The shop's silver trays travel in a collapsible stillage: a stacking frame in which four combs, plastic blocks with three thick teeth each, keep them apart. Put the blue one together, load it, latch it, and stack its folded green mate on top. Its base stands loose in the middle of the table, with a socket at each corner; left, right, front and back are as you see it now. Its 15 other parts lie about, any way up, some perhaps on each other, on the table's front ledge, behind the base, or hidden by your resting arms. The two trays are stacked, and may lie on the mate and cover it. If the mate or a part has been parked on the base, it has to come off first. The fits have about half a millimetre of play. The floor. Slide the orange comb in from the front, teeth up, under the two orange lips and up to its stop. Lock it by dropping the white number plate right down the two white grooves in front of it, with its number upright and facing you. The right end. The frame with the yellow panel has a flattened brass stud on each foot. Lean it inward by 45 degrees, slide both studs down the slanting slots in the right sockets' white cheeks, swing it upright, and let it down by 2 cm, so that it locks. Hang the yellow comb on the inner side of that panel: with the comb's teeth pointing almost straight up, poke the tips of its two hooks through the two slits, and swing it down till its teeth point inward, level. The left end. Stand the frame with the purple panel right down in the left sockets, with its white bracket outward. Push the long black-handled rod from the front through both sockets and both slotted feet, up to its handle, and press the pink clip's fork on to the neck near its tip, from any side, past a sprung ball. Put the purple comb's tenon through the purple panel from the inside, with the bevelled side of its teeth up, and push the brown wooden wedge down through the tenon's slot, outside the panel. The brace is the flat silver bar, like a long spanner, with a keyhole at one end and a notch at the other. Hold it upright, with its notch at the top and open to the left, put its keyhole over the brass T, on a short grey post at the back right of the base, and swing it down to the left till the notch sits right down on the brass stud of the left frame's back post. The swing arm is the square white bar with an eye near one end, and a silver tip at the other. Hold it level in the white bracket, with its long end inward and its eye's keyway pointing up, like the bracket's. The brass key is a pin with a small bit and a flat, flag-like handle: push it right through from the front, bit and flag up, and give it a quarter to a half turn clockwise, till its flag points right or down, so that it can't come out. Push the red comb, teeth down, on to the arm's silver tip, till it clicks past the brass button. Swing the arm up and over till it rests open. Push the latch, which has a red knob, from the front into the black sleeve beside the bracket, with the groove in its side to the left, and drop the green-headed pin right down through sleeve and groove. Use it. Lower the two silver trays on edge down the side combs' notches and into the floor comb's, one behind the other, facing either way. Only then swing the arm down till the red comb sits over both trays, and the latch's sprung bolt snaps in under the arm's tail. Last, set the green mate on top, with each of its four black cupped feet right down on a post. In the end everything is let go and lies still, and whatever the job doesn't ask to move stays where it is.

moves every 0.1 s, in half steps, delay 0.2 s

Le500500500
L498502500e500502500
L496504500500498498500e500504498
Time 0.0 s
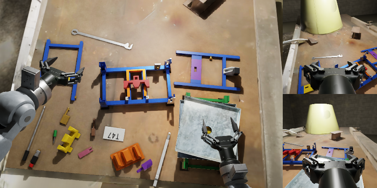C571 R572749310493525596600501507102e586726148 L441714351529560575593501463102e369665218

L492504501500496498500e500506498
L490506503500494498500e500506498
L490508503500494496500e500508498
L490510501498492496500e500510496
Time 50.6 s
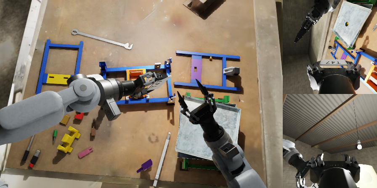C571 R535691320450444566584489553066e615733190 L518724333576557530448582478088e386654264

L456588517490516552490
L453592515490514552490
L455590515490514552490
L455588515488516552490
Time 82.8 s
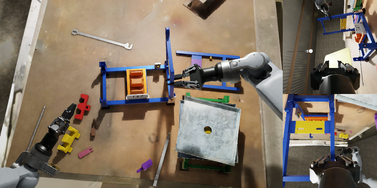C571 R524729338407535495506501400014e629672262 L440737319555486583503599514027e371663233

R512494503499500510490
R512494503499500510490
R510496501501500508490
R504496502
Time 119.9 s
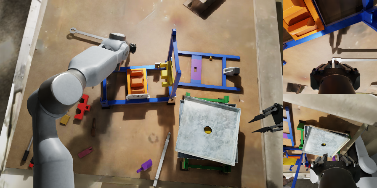C571 R598736297437576484520496402033e651653221 L489782404516584552405500530009e443663299

hold
L487486489500506500492
L471474477500512500492
L443456456500522500492
L432446433498532500492
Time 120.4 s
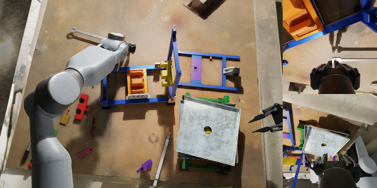C571 R598736297437576484520496402033e651653221 L487779403518584552405500533009e440660298

L421438425498534500492
L426438420498536500492
L422444418498538500492
L420446419500538498492
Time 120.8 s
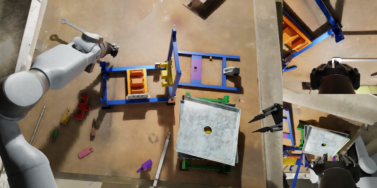C571 R598736297437576484520496402033e651653221 L472767392529583547415499553009e422646291

L414460419500536498492
L414472421498536500492
L415494423498536500492e459482458
L413506427500536500492
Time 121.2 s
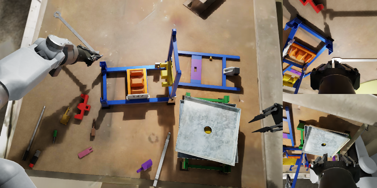C571 R598736297437576484520496402033e651653221 L455757375542583536434500575009e406636279

L405530424500536502492
L407540430500536500492
L409558430498534500492
L408568434500534502492
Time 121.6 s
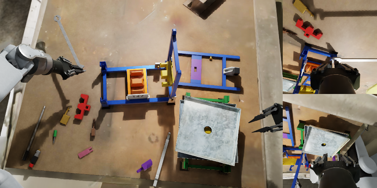C571 R598736297437576484520496402033e651653221 L439759359551583523459500591008e398636273

L408574434500534502492
L410574436500532502492
L419562447500528502492
L430552456500524502492
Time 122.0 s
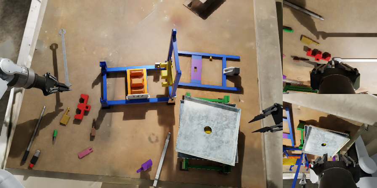C571 R598736297437576484520496402033e651653221 L422773344555583508485501599008e395647273

L451536473502516502492e487550489
L466526482500510502492e482540484
L488508497
L496502502
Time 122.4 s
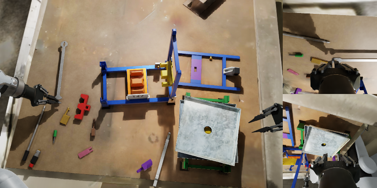C571 R598736297437576484520496402033e651653221 L410783334555583499501501600008e394658273

hold
hold
hold
hold
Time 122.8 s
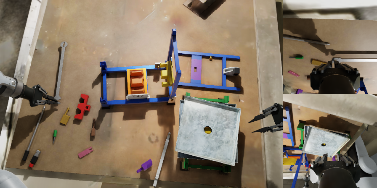C571 R598736297437576484520496402033e651653221 L409783334555583499502500600008e393660273

L498508498
L498514496
L500510498
L502508504e486512485
L502512504502498500492e484516484
L500510502
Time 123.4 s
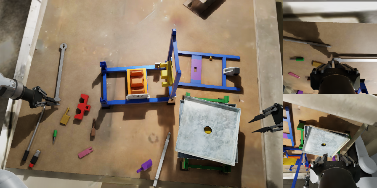C571 R598736297437576484520496402033e651653221 L408785333555583498502501600008e393661273

L500510498
L502512498
L502510500e491512489
L504504504e490508487
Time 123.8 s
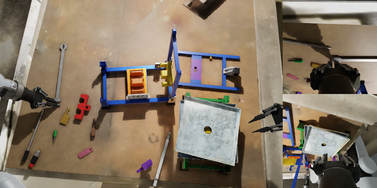C571 R598736297437576484520496402033e651653221 L408788333555583499501500600008e391664271

hold
hold
hold
hold
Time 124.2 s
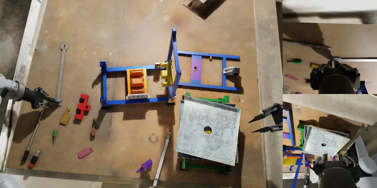C571 R598736297437576484520496402033e651653221 L409788334556583499501500600009e390666270

hold
L498500498500500502514
L498500498500500502508
L500500498500500500506
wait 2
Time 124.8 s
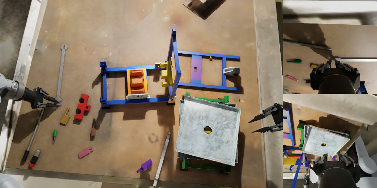C571 R598736297437576484520496402033e651653221 L409788334555584500501499600016e390665269

hold
L494490499
L486476498
L474458503
L470452501
L476462503e481494476
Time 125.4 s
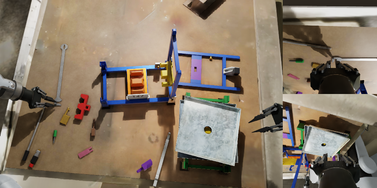C571 R598736297437576484520496402033e651653221 L406785333555584499501500600016e389664268

L482474504e484502480
L495486507
L498496504
hold
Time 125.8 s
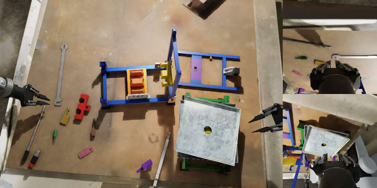C571 R598736297437576484520496402033e651652221 L402778334555584499501500600016e386663264

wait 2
R495510513501502492500
R491518525502504486500
R479534549501504478500
R476548569502508468500
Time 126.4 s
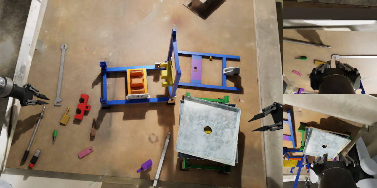C571 R598737299440579486518496402033e650652223 L402778334555584500501500600016e386663264

R469560582503508459500
R467564584503510457500
R466566587501510458500
R470568588501510456500e420482624
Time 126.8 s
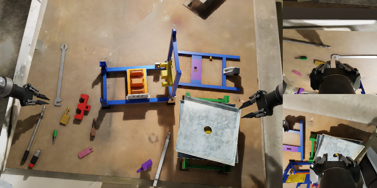C571 R593748315461592492509495401033e644648237 L402778334555584500501500600016e386663264

R470570590503510455500e404492626
R472568590503510455500
R476564585503510457500
R476560585503510459500
